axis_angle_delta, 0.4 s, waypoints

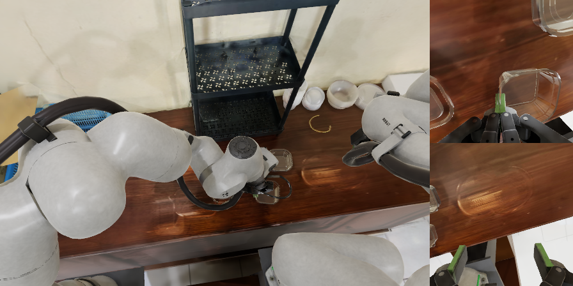R 273 -553 231, 0 0 -100, -28 -96 0, 91. L 256 -232 27, -7 -21 -98, -24 -95 22, 1. Camera -15 -50 978, 45 -7 -89, -14 -99 0

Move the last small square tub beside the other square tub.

right position: 0.0 0.0 0.0; rotation: -0.96 -0.28 -0.07 0.1
left position: 0.2 -0.4 -0.2; rotation: -0.59 -0.80 0.04 0.6; gripper: 3.8
